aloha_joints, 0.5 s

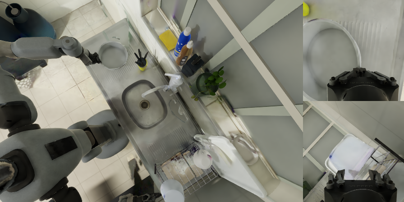R joints 66 -66 -119 85 94 7 -54, 278 -574 131, 96 -13 23, 9 -65 -75, 59. L joints 143 -2 -93 -111 0 28 66, 393 444 109, 21 2 -98, -97 -10 -21, 2. Camera 509 -86 1042, 6 8 -99, 85 -53 1
[2.503, -0.034, -1.630, -1.937, -0.001, 0.496, 1.156, 0.02, 1.151, -1.154, -2.073, 1.491, 1.644, 0.118, -0.950, 0.58]

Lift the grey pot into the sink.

[2.503, -0.034, -1.630, -1.937, -0.001, 0.496, 1.155, 0.00, 0.974, -1.099, -1.993, 1.661, 1.435, 0.230, -0.716, 0.59]
